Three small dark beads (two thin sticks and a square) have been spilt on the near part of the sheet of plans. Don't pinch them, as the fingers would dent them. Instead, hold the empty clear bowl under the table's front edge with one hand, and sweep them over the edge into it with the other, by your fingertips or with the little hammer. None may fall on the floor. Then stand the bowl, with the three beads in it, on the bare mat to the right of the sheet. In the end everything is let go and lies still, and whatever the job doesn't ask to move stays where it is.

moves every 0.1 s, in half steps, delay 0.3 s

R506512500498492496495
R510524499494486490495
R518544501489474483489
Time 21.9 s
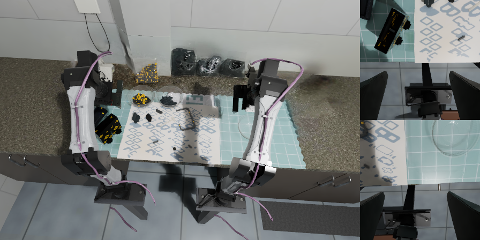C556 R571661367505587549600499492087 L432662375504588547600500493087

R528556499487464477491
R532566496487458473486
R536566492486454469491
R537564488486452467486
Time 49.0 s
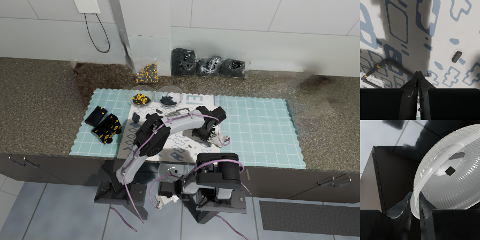C556 R507757319482593531451464579009 L528727374508599514452516414000

L497510484
L502498492
L504494498
L502494500
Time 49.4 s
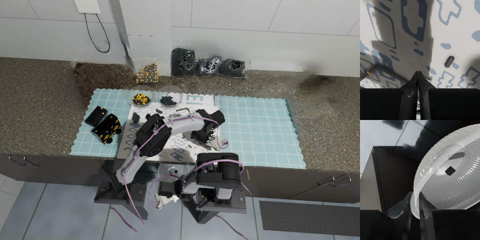C556 R507757319482593531451464579009 L526731371505599512450513414000

hold
hold
hold
L498508494
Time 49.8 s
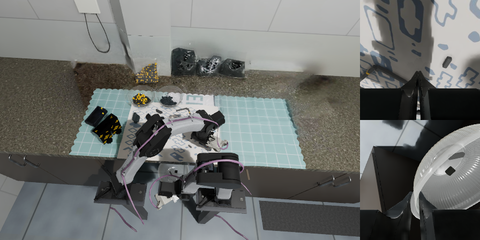C556 R507757319482593531451464579009 L527731371506599512450513414000

L496518492
L493522488
L493520488
L496516490
L498514492
L498514492
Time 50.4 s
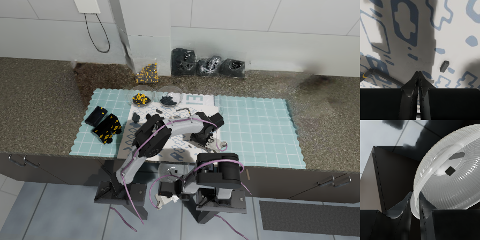C556 R507757319482593531451464579009 L526734370506599512450514415000

L496516492
L496510494
L498504496
hold
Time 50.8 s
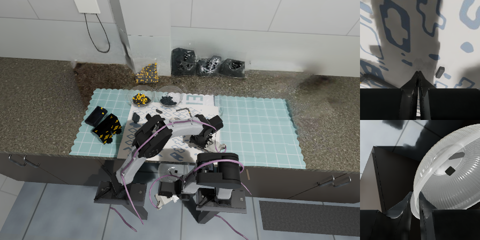C556 R507757319482593531451464579009 L525736368506599512449514415000

hold
hold
hold
hold
L496500492
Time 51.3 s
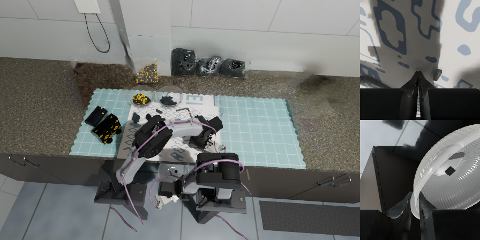C556 R507757319482593531451464579009 L525737368506599512449513415000

L491502484
L487500479
L485500477
L483500473
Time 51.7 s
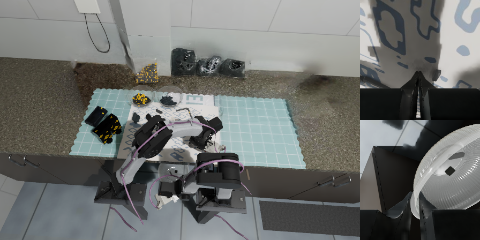C556 R507757319482593531451464579009 L525737367506599512450513415000

L480500469
L476500463
L474500459
L470502451
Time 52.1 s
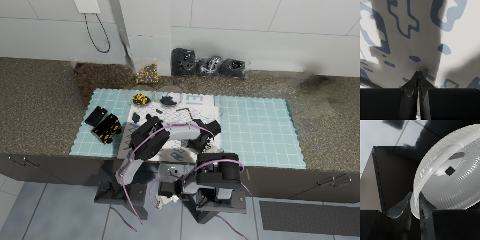C556 R507757319482593531451464579009 L522737362506599512449513415000

L465502448
L463502446
L463502448
L463502448
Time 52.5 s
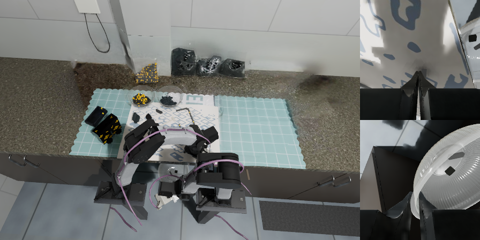C556 R507757319482593531451464579009 L518737354507599511449513415000

L461504448502496504500
L461504450502496504500
L464504452504494504500
L473470477504492502500
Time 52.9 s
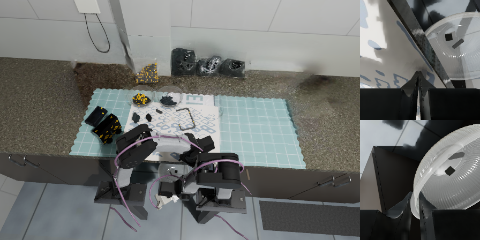C556 R507757319482593531451464579009 L512737344507599511448513415000

L482438501504490502500
L476416533506478502500
L479408557508468498500
L478414573508458494500
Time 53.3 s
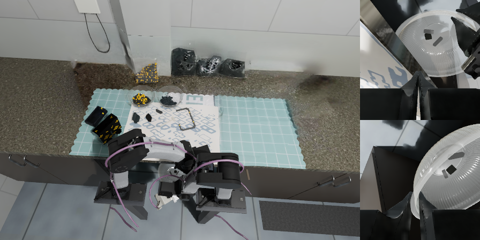C556 R507757319482593531451464579009 L507735335506599510449511415000

L472424574508456496500
L483452553508470498500
L496474534508484498500
L503486522506492500500
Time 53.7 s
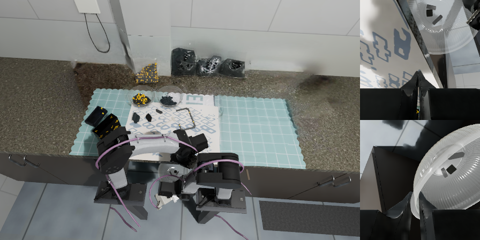C556 R507757319482593531451464579009 L501722340504599510462511408000

L503488520504494502500
L503488522504496502500
L505488522506496500500
L503496518
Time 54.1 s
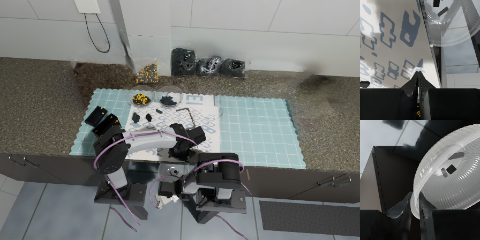C556 R507757319482593531451464579009 L499719343503599511470512405000

L499500510
L500502506
L500504504
L500504502
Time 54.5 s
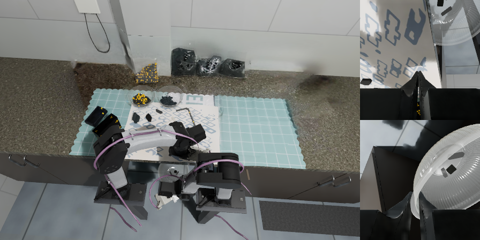C556 R507757319482593531451464579009 L499717345504599513472514405000

L500506500
L500506500
hold
hold
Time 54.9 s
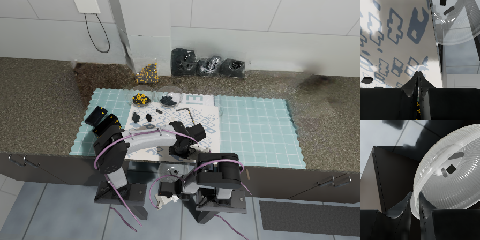C556 R507757319482593531451464579009 L499717346504599514472514405000

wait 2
R499502476 L488494503498494498500
R498502452 L474486507498486494500
R496500428 L457476512498476490500
R492498420500508504492 L444466511497470486500
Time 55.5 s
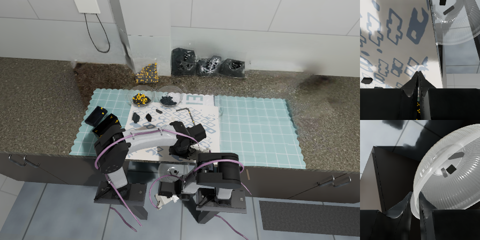C556 R507757319483593531451464579009 L499717346503599514472514405000

R493500438500512506492 L450468501497474486500
R498476460502514504492 L442470497493470486500
R505454476504512500492 L434472497491466484500
R495428484502510506492 L432472499491464484500
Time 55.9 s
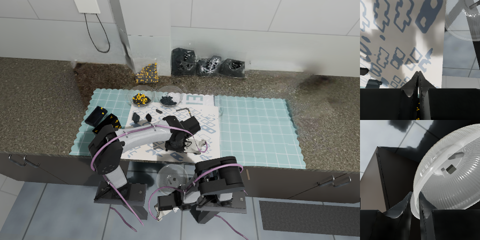C556 R506757307482594529447465577009 L494713351506599516485517403000

R477414489501508514492 L442474495493468482500
R478410495501506514492 L449480491491474484500
R482436497501502510492 L463490486491482488500
R486436497500502508492 L465490486491482488500
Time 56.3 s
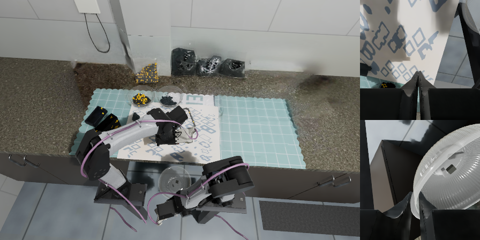C556 R509749304487594531448467579009 L484707354510598517505517402000

R492428498 L463486488491480488500
R488414499502502506492 L456480492491476486500
R480432497501502510492 L469484490493482486500
R494438508501506510492 L466476496495478482500
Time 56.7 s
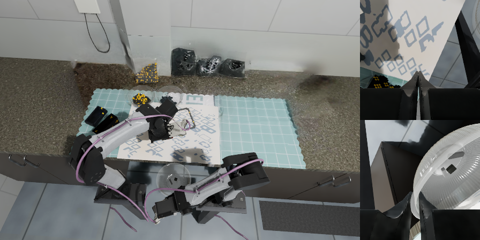C556 R509737303485594531450466579009 L477704356512598517518515403000

R515436521502510506492 L458466500497472480500
R513446521502510506492 L464468500499476482500
R516466535502516508492 L474464503501480480500
R535482550502522504492 L474462503499478480500
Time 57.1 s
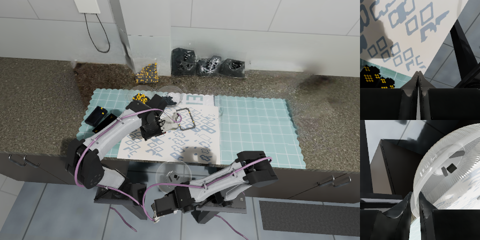C556 R509725304485594531451465580009 L469702357513598515532510406000

R551488562504524502492 L468460508499476480500
R563500565504522498492 L470460507503478480500
R571508567504520494492 L472462505503480480500
R575512566504520492492 L474462503503482480500
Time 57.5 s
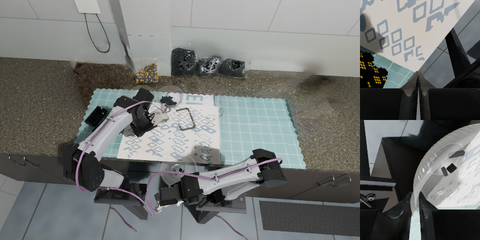C556 R513718309484593532461464585009 L461698359516597516548507412000

R558512547501510490492 L484466503503488482500
R560514541499508488492 L492470502503492484500
R566516543497512488492 L496474500503494486500
R577516548498516490492 L494476500503494488500
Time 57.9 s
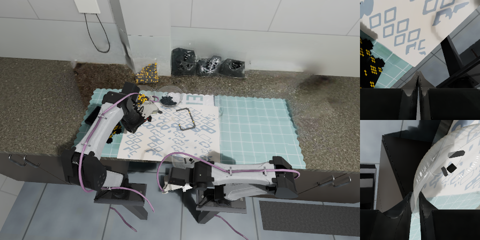C556 R523717321487592536477461589009 L454694361519596518561503421000

R562514535498508490492 L498482500503496488500
R562516529496504490492 L504486498501500490500
R566518531496508492492 L510490496502504492500
R576518536496512492492 L512490495502504494500
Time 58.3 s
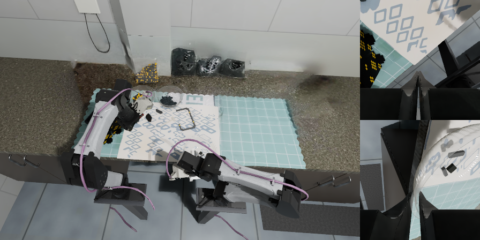C556 R533717329493592539489461591009 L451691363522595521567501425000

R555516525494504494492 L510492496502504494500
R557518521492502494492 L510492496502504494500
R563522521492504496492 L510492496502504494500
R573522522494508496492 L506492498
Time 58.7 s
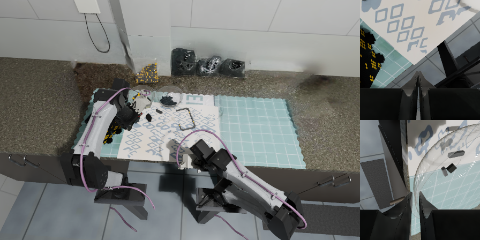C556 R544717335499592540501460592009 L450691363523595521567500426000

R553520515492500496492 L504494498
R553522513492498498492 L502496498
R561524515492504498492
R571524516492508498492
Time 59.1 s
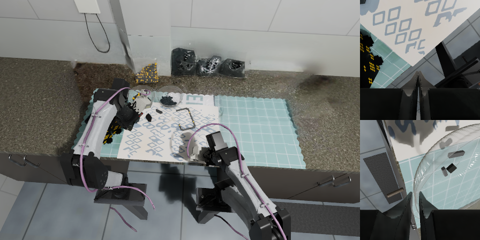C556 R556718340505591540512460591009 L451690362525595520566498425000

R551526509490502501492
R551526509490502502492
R553524515492504504492
R553520517494506504492
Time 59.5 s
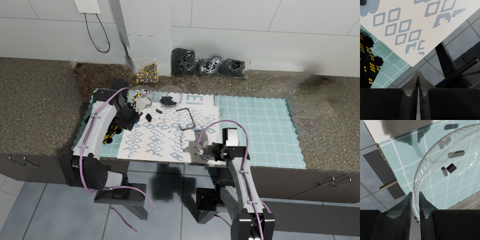C556 R568718344510591540521459589009 L452690362526594521566499425000

R539514516496502504492
R525514519500500502492
R519518519
R515522515500500502492
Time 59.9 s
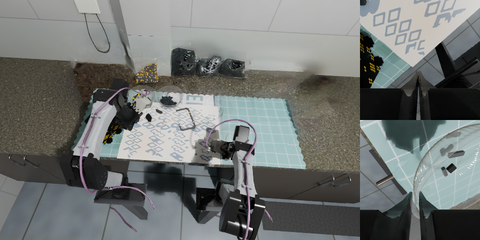C556 R578722345512593535528463589009 L452690362526594521566499425000

R510528505
R506532500496500504492
R500530494494498506492
R496536490492498506492
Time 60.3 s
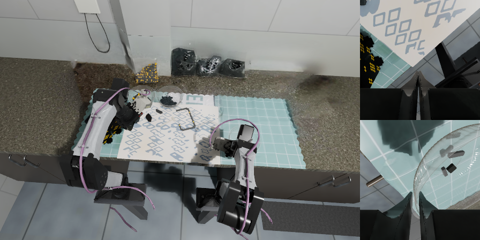C556 R582723348514592538529460587009 L452690362526594521566499425000

R494538490492498506492
R493540488492498506492
R493538488492498506492
R493532488494498506492
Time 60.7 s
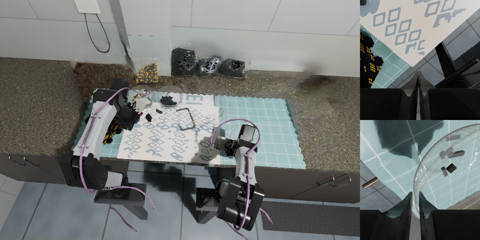C556 R584724349514591538529459587009 L452690362526594521566499425000

R493528488494498506492
R491524488494498506492
R492522490494498504492
R492522490494498504492
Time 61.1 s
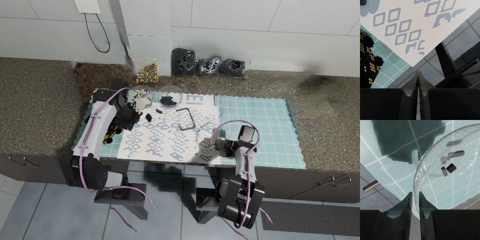C556 R584726349514592538529460587009 L452690362526594521566499425000

R494522490494498504492
R494518492496498504492
R496512496
R498506498
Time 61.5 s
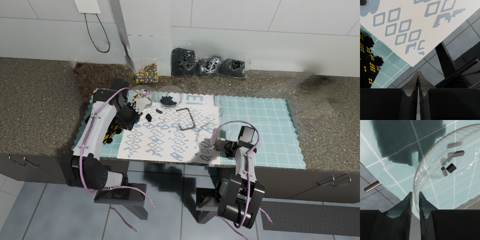C556 R583727348513592537529461587009 L452690362526594521566499425000

hold
hold
hold
R500500500498500500532
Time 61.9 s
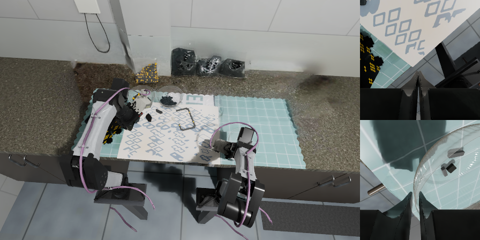C556 R583729348512593536529462588009 L452690362526594521566499425000

R500500500498500500532
R500500500500500500524
hold
hold
hold
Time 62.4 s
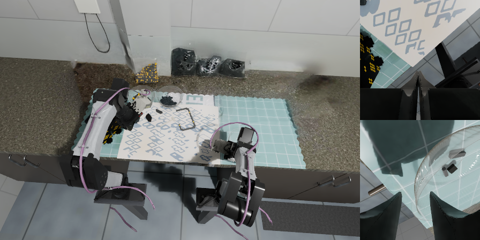C556 R582730348511593535529463588039 L452690362526594521566499425000

hold
R500472500
R500446500
R498402500504500498510
R501366510512500495510
R494364498514502493506
R489374485514502495500
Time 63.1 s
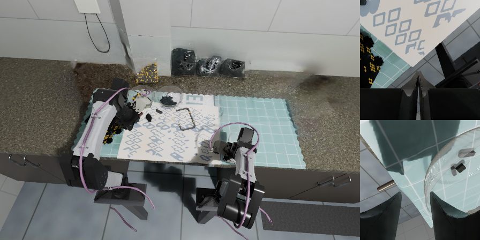C556 R581727344509595530530468590041 L452690362526594521566499425000

R494416490510502496500
R498448506510502496500
R501476510506502498500
R500482506
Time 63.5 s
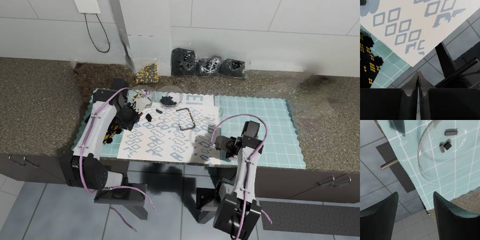C556 R580709341510594532530466589048 L452690362526594521566499425000

R500482506
R500482506
R500484506
R502490504
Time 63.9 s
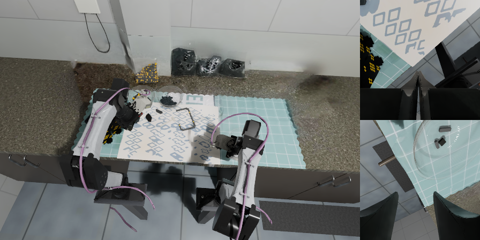C556 R579706341511593534529464589048 L452690362526594521566499425000

R502496500
hold
hold
hold
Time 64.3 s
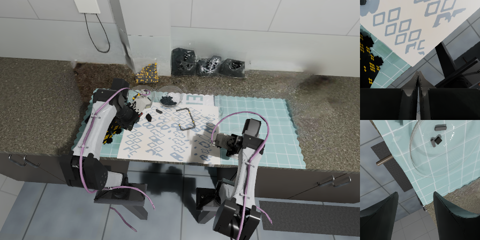C556 R580704342512593536530463588048 L452690362526594521566499425000

hold
hold
hold
hold
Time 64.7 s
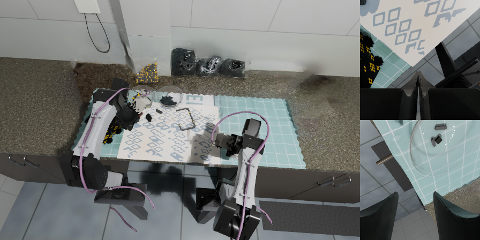C556 R580704341512593536530463588048 L452690362526594521566499425000

hold
hold
hold
hold
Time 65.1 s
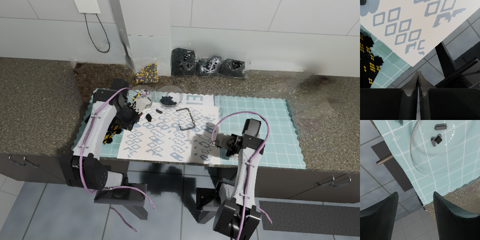C556 R580704341512593536530463588048 L452690362526594521566499425000

hold
hold
hold
hold
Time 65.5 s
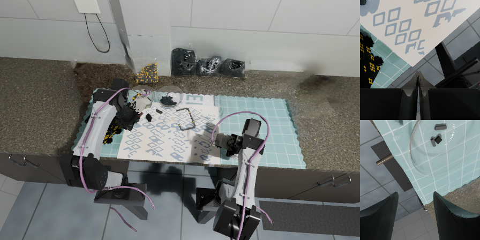C556 R580704341512593536530462588048 L452690362526594521566499425000

done
